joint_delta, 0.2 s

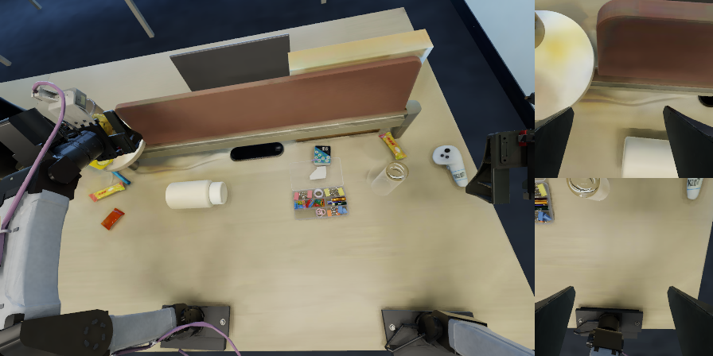R joints -11 85 110 -88 -7 -11, 273 -348 315, 46 3 -89, 4 -100 -2, 87. L joints 20 96 93 -29 12 6, 462 444 282, 85 9 -52, 12 -99 3, 86. Camera 149 -11 715, 37 14 -92, -1 -99 -15

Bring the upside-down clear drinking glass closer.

R500500500500500500499 L420449380576547526501
